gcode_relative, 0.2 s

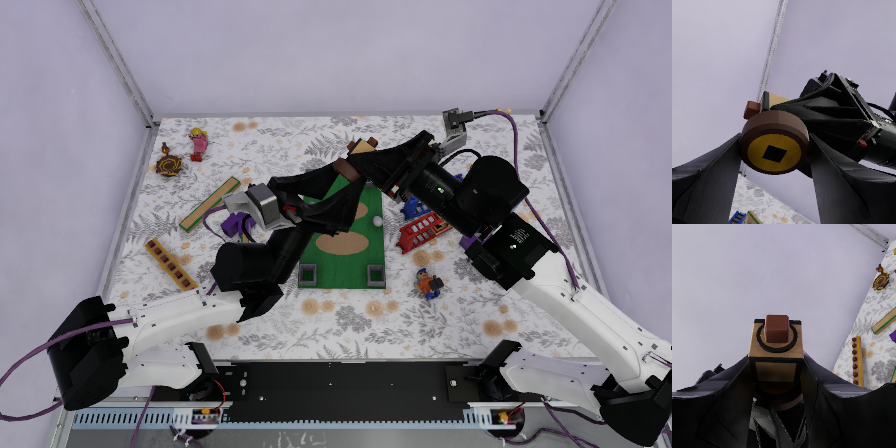R 243 -17 434, 67 73 11, 41 -24 -88, 31. L 227 4 425, 56 -50 66, -79 -57 24, 51. Camera -169 11 944, 51 1 -86, 1 -100 -1

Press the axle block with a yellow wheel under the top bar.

T1 G91 G1 X-0.5 Y0.5 Z-0.8 A0.0 B0.0 C0.0 S0.0
T2 G91 G1 X-0.1 Y0.3 Z-0.3 A0.0 B0.0 C0.0 S10.6
